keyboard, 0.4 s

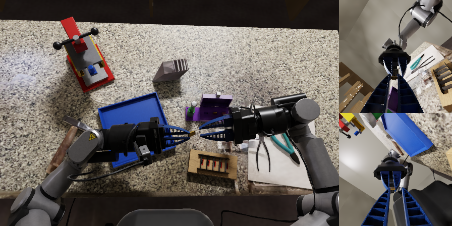R 147 688 193, -97 21 -11, 23 73 -64, 23. L 88 680 181, 99 -16 2, 13 71 -69, 13. Camera 848, 5 94 35, 100 -6 0

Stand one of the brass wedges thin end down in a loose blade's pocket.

R> d23 f33 w34 i14 q5 l24 L> d16 f19 s13 k10 e2 j20 x5
